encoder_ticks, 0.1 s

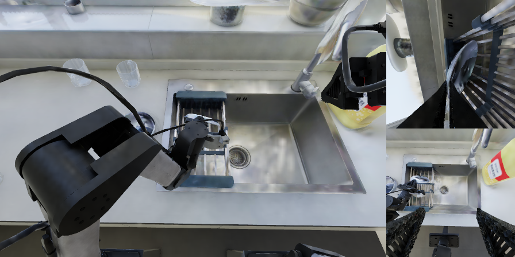R joints -13 76 100 -85 -6 -11, 270 -270 311, 49 1 -87, 0 -100 -1, 94. L joints -40 119 42 56 -26 82, 407 -17 36, 92 -21 -34, -32 9 -94, 6. Camera 55 1 548, 52 1 -85, 1 -100 0
1901,2910,3185,1080,1976,1919,94,1596,3397,2521,2683,1748,2978,6

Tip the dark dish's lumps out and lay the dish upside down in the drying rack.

1901,2910,3185,1080,1976,1919,94,1604,3423,2503,2726,1774,2978,19
